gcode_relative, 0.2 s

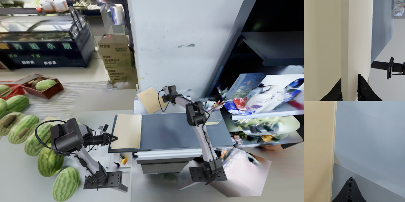R 643 -121 -12, 65 31 -69, 43 -90 0, 0. L 238 263 42, 21 -87 -44, -10 -46 88, 14. Camera -115 36 885, 62 -4 -78, -5 -100 0

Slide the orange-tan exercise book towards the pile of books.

T1 G91 G1 X0.0 Y0.0 Z0.0 A0.0 B0.0 C0.0 S0.1
T2 G91 G1 X-0.2 Y-0.3 Z0.4 A0.1 B0.1 C0.2 S6.9
